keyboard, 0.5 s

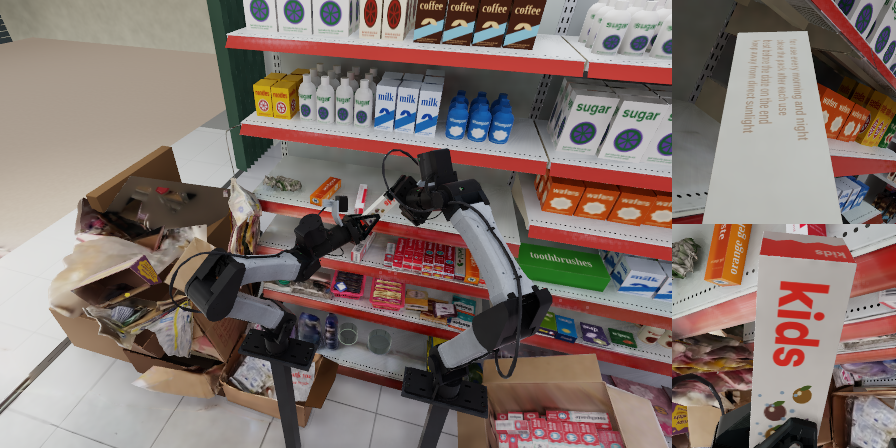R 154 520 793, -38 55 74, 70 70 -17, 66. L 101 591 827, 86 -26 43, 28 -47 -84, 28. Camera 914, 0 60 80, 100 0 0

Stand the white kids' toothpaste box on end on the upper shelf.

R> x1 L> d1 x6
